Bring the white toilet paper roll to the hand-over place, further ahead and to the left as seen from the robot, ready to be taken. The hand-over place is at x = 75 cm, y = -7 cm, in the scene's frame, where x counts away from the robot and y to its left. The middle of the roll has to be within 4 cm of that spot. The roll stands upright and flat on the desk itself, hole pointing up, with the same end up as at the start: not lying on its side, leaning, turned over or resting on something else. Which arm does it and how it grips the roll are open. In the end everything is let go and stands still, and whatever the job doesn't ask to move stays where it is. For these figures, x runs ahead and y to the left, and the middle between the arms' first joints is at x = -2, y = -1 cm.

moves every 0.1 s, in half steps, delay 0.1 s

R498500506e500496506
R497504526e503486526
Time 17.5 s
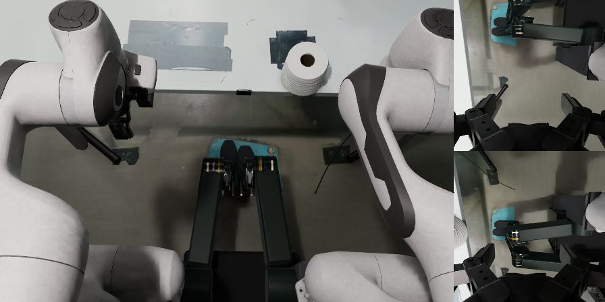C569 R574691337498600500496499400085e570624220 L445690341500600502501502400085e446625219

R493508556e507474556
R490516585e508462588
R485524605e507460610
R481534617e506466624
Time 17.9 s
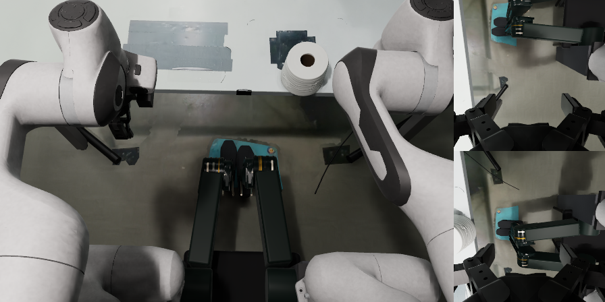C569 R572694352498600500497500400085e571620233 L445690341500600502501502400085e446625219

R476548625500500498500e504474636
R472562629e501486644
R470574628e497498646
R470584622500498500500e493512642
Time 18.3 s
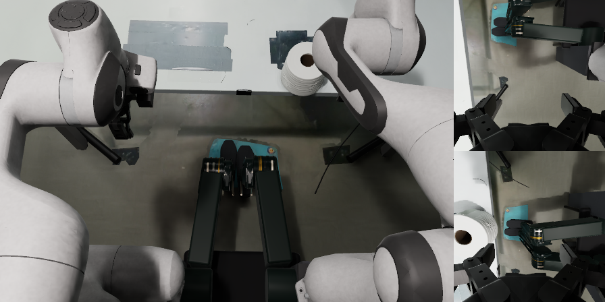C569 R566707378499600500497500400085e571617260 L445690341500600502501502400085e446625219

R469588608e488522631
R468584592e487528613
R471574573500500498500e488530591
R478556553e489526567
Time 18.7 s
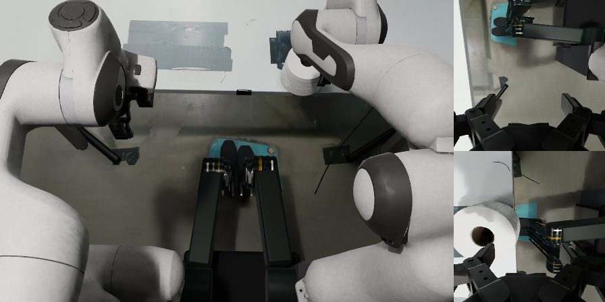C569 R560725397499600499498499400085e569620283 L445690341500600502501502400085e446625219

R489534531e494516538
R499510512e499506512
hold
hold
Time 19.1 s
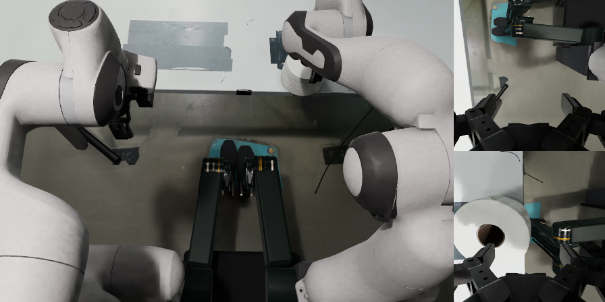C569 R558730401500600500498500400085e568623290 L445690341500600502501502400085e446625219

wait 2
R501518512500500500491
R499536526500500500491
R497558532500500500494
R497566528
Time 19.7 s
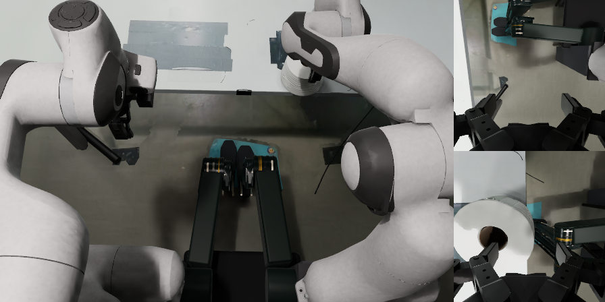C569 R558736404500600499498499400076e568625294 L445690341500600502501502400085e446625219

R499552512
R500540506
R500530502
R500528502
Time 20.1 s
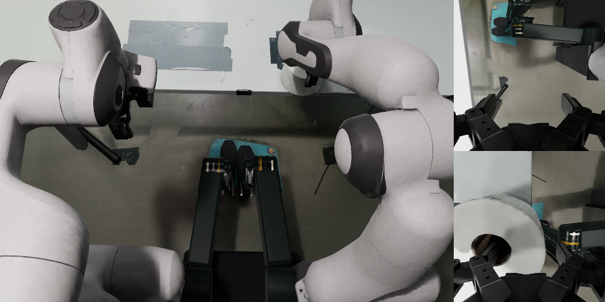C569 R558745406500600499498499400076e567629300 L445690341500600502501502400085e446625219

R500522504500500500460
R500512504500500500460
R500504504502500500460
R500502504502500500460
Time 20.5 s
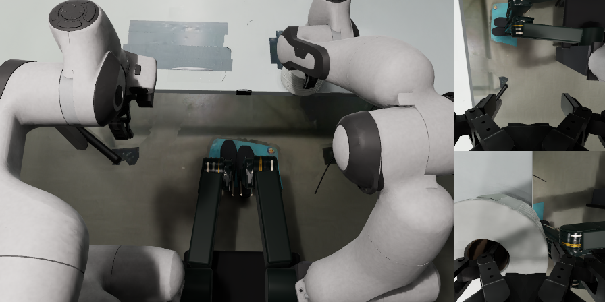C569 R558748406500600499498499400054e567630301 L445690341500600502501502400085e446625219

R500504500500500500460
R500506498500500500460
R500496498500500500460
R500490498500500500460
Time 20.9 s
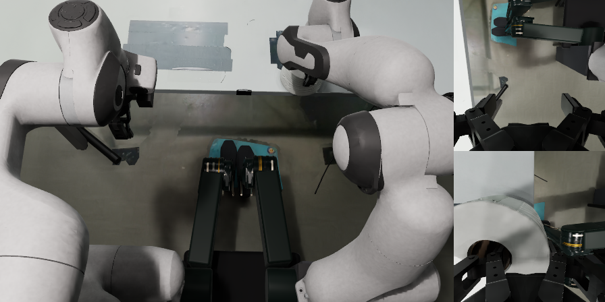C569 R558748406500600500498500400047e567629301 L445690341500600502501502400085e446625219

R500468498
R500448500
R500444500
R500456500
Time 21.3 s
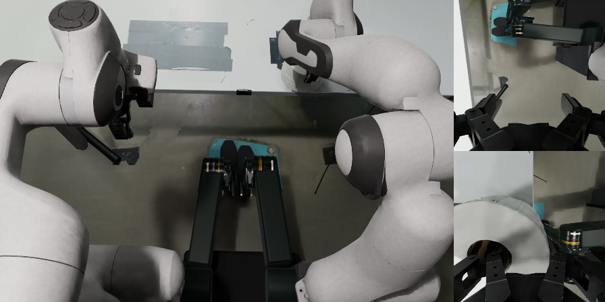C569 R558739406500600500498500400047e567628298 L445690341500600502501502400085e446625219

R500482500
R500494502
hold
hold
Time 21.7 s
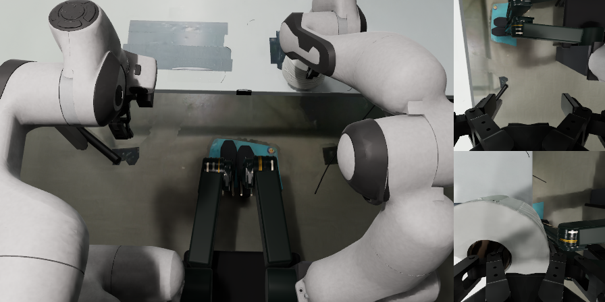C569 R558737406500600500498500400047e567627298 L445690341500600502501502400085e446625219

R481498521
R464498540
R448496554
R451496556
R458494550
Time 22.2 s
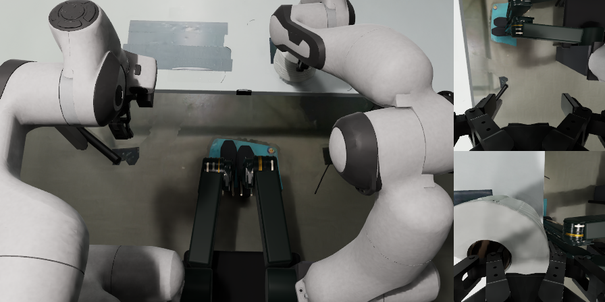C569 R549736415500600500498500400047e565631303 L445690341500600502501502400085e446625219

R456496550
R452498552
R454498552
R456500552
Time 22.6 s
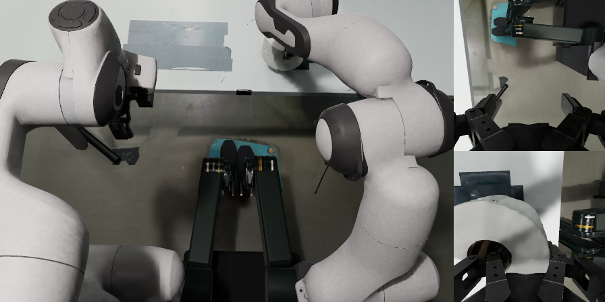C569 R540736425500600500498500400047e561639312 L445690341500600502501502400085e446625219

R456504552
R454506550
R464520540
R477528527
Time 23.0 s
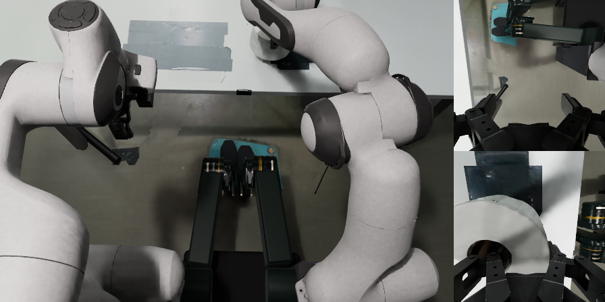C569 R531738434500600500498500400047e558648319 L445690341500600502501502400085e446625219

R487530521
R487524517
R489510513
R494512504
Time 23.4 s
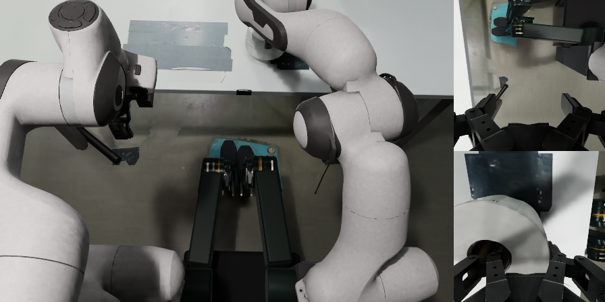C569 R529743437500600500498500400047e556653323 L445690341500600502501502400085e446625219

R500512502
R500516502
R500516504
R498514502
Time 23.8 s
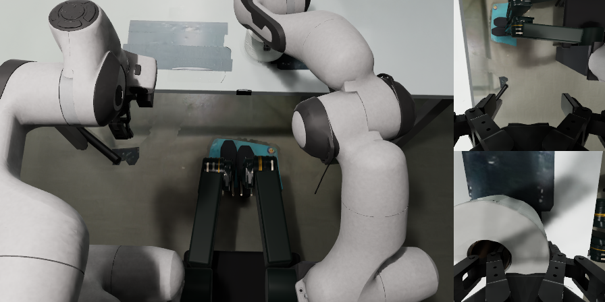C569 R529746437500600499498499400047e556654324 L445690341500600502501502400085e446625219

R498514502
R498512502
R498506502
R498506502
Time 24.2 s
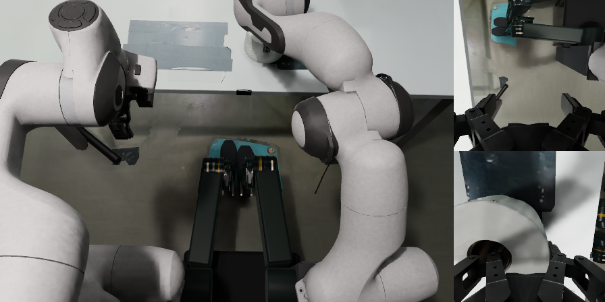C569 R529748437500600499498499400047e556655324 L445690341500600502501502400085e446625219

R498506502
R498506502
R498506502
R498506502
R498506502
R498506502
R498506502500500500529
R498504502500500500529
R498504502500500500529
R500500502500500500521
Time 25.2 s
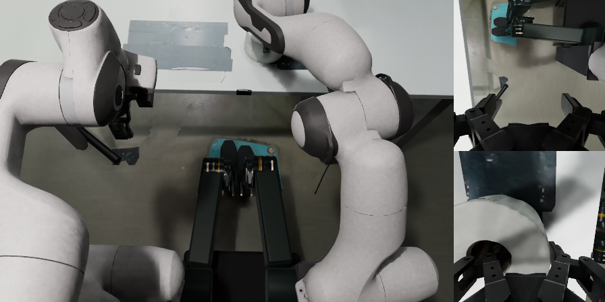C569 R529748437500600499498499400063e556655324 L445690341500600502501502400085e446625219

R500494500500500500513
R500494498
R502484498
R500472498
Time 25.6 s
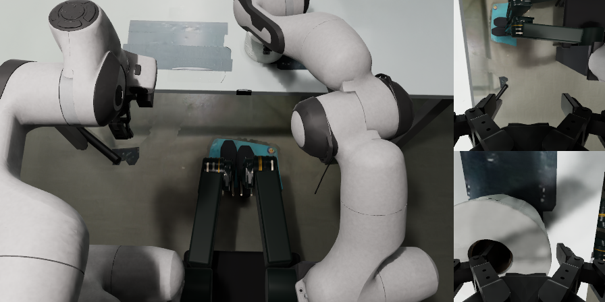C569 R529747437500600500498500400076e556655324 L445690341500600502501502400085e446625219

R500448498
R500434498
R500426494500500500509
R499426488500500500509
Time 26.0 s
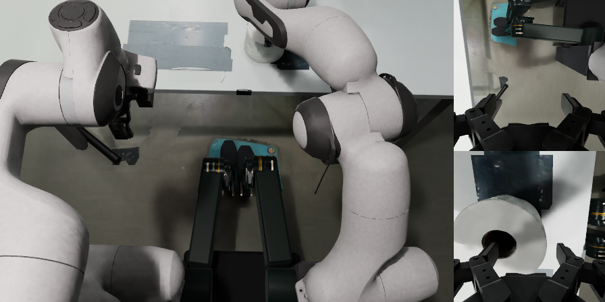C569 R529735437500600500498500400079e556651322 L445690341500600502501502400085e446625219

R499440480498500500506
R501450472
R499478482
R500496492
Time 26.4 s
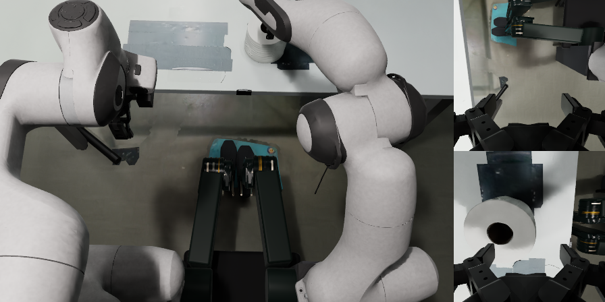C569 R529724433500600499498499400085e557647319 L445690341500600502501502400085e446625219

R498506500
R498504500
hold
hold
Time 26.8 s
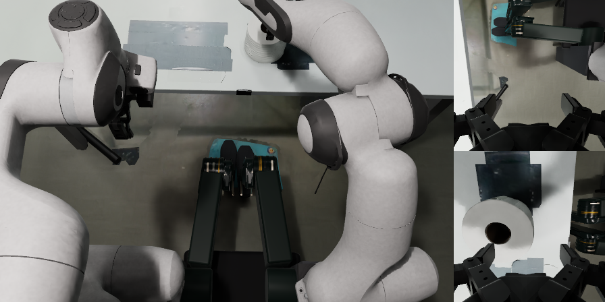C569 R529725433500600499498499400085e557646318 L445690341500600502501502400085e446625219

hold
hold
hold
hold
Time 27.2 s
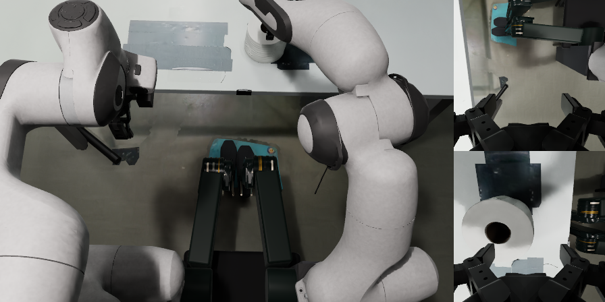C569 R529725433500600499498499400085e557646318 L445690341500600502501502400085e446625219

hold
hold
hold
hold
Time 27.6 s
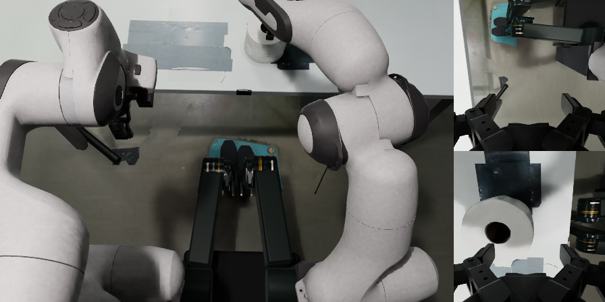C569 R529725433500600499498499400085e557646318 L445690341500600502501502400085e446625219

hold
hold
hold
hold
